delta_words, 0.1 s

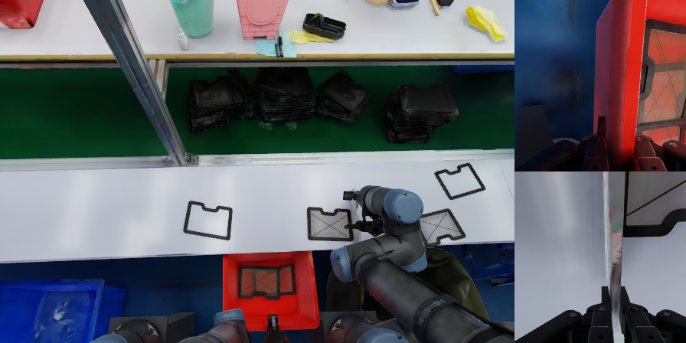R 363 887 291, 2 92 38, -100 -1 6, 8. L 88 1025 -94, -3 91 42, -7 -42 90, 15. Camera 941, 4 92 38, 100 -4 0

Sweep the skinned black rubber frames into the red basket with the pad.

R left 14 near 1 tipaway 0 close 8 L right 0 tipaway 0 close 15
